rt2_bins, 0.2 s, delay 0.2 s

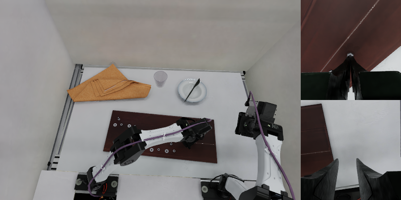R 248 -371 168, 50 -7 -86, -16 -99 -1, 31. L 215 -138 49, 22 -31 -92, -80 -60 1, 3. Camera -102 37 995, 51 3 -86, 5 -100 0

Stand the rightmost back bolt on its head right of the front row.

0 128 128 128 128 128 128 169 128 128 124 128 128 128 255
